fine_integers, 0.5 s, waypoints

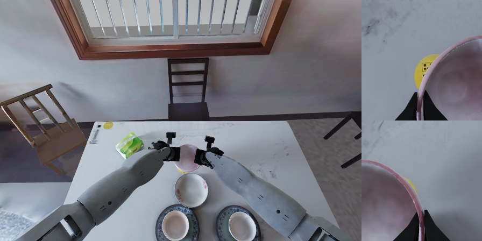R 576 -46 118, 44 11 -89, -16 -97 -19, 6. L 596 93 116, 38 -24 -89, -17 -97 19, 7. Base. Camera 157 60 941, 63 0 -78, 0 -100 0
57550,-4605,11846,-28985,3046,-6527,582,59612,9292,11619,28504,-1905,5971,679,0,0,0

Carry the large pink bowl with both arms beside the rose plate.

58157,-3008,9446,-28810,3058,-6687,0,60218,10890,9219,28430,-1853,6068,0,-15,-2,14
